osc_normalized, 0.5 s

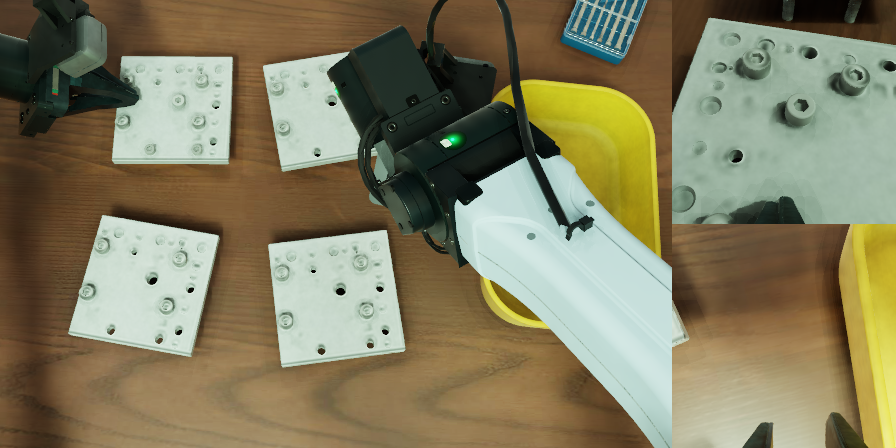R 388 -106 104, 40 -18 -90, -25 -97 9, 18. L 484 205 48, 6 -81 -59, -99 -11 5, 0. Camera 142 4 712, 30 -2 -95, 0 -100 2

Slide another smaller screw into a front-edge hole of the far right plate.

[-0.089, -0.295, -0.022, 0.082, 0.174, -0.286, 0.65, 0.000, 0.000, 0.000, 0.000, 0.000, 0.000, 1.00]
